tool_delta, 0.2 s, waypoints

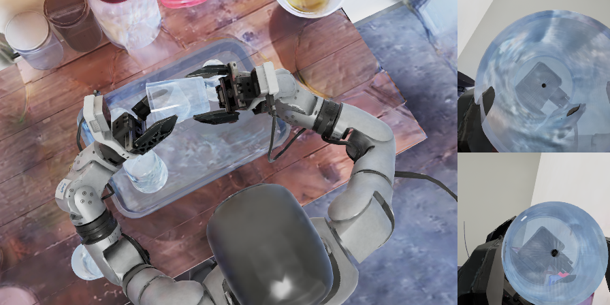R -53 686 263, -76 -57 -30, -22 -21 95, 56. L -93 690 251, 76 -47 45, 18 -52 -84, 66. Camera 991, -1 97 25, 100 1 0

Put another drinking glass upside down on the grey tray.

R498499502500499500459 L500500500500500500459
